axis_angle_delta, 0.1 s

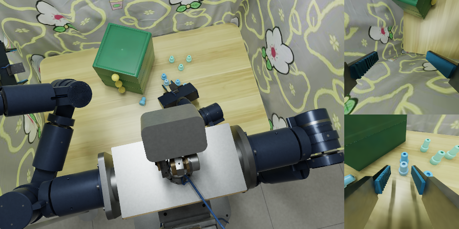R 410 -56 54, 77 21 -60, 26 -97 -1, 38. L 417 412 462, 56 -3 -83, -83 1 -56, 92. Camera -36 22 1227, 25 -5 -97, -21 -98 0

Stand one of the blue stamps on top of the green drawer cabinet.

right position: 3.2 0.4 -2.0; rotation: -0.94 -0.20 0.28 0.8; gripper: 3.8
left position: 0.1 -0.2 0.0; rotation: 0.45 0.54 -0.71 0.1
